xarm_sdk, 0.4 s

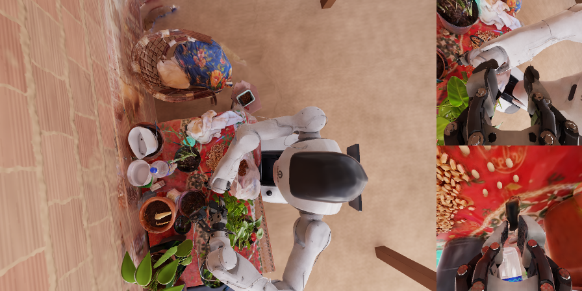R 473 91 40, 30 11 -95, 23 96 18, 13. L 410 126 468, 8 -77 -63, -66 -52 55, 34. Camera 406 -52 1452, 1 -7 -100, -100 -2 0
right.set_servo_cartesian([473.3, 91.2, 40.3, 169.3, 15.1, 163.7])
right.set_gripper_position(95)
left.set_servo_cartesian([409.8, 126.4, 468.0, 138.9, -33.6, -26.2])
left.set_gripper_position(241)

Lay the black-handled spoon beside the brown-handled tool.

right.set_servo_cartesian([442.7, 42.9, 68.9, 167.6, 13.6, 155.5])
right.set_gripper_position(0)
left.set_gripper_position(247)
